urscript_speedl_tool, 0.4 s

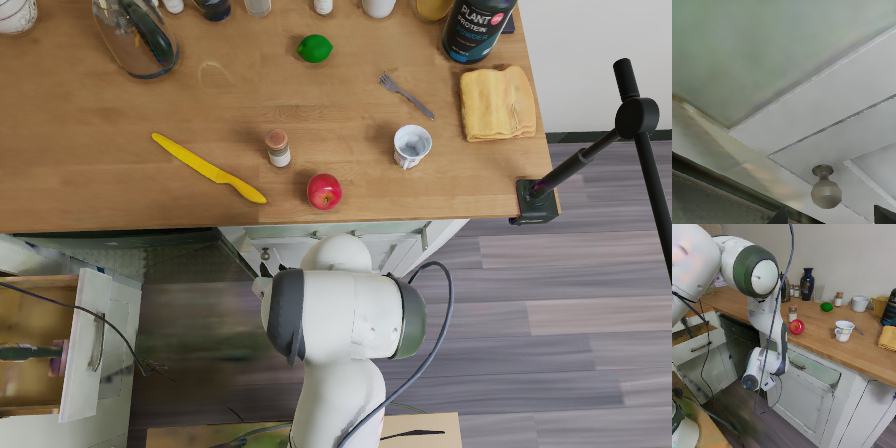R -158 1180 239, -50 57 65, 78 63 4, 53. Camera 1456, 2 95 30, 100 -2 0

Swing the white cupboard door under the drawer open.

speedl(in_tool([0.000, 0.002, 0.053, 0.00, 0.00, 0.00]), a=5)
rq_move(81)
